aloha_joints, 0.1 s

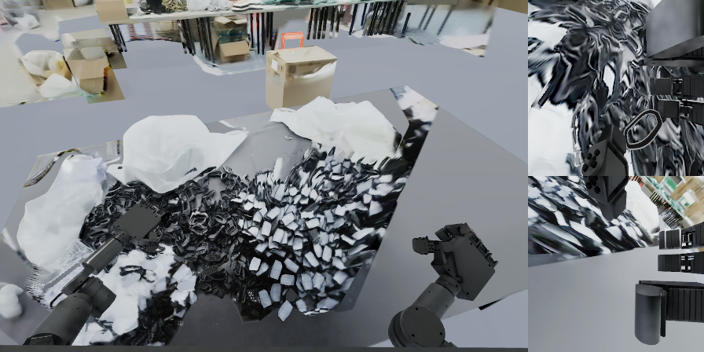R joints -110 88 -135 104 69 96 119, 418 -456 221, 71 15 -69, -15 99 6, 58, tips -59 -58 142, -74 -124 140, -50 -142 138, -6 -90 63. L joints -96 -80 -100 47 -129 -42 -24, 552 396 55, 0 16 -99, 100 7 2, 53, tips -57 79 131, -70 148 128, -39 154 127, -11 105 33. Torso joints 161. Base. Camera 56 -1 831, 71 0 -70, 0 -100 0
[-1.672, -1.397, -1.748, 0.822, -2.246, -0.740, -0.411, 0.41, -0.057, 0.079, 0.131, -0.070, 0.148, 0.128, -0.039, 0.154, 0.127, -0.011, 0.105, 0.033, -1.922, 1.541, -2.348, 1.820, 1.201, 1.678, 2.077, 0.46, -0.059, -0.058, 0.142, -0.074, -0.124, 0.140, -0.050, -0.142, 0.138, -0.006, -0.090, 0.063, 0.161, 0.000, 0.000, 0.000]

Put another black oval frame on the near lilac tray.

[-1.646, -1.384, -1.729, 0.911, -2.221, -0.695, -0.483, 0.40, -0.057, 0.079, 0.131, -0.070, 0.148, 0.128, -0.039, 0.153, 0.127, -0.011, 0.105, 0.032, -1.922, 1.541, -2.348, 1.820, 1.201, 1.678, 2.077, 0.49, -0.059, -0.059, 0.142, -0.074, -0.124, 0.140, -0.050, -0.142, 0.138, -0.006, -0.090, 0.064, 0.161, 0.000, 0.000, 0.000]
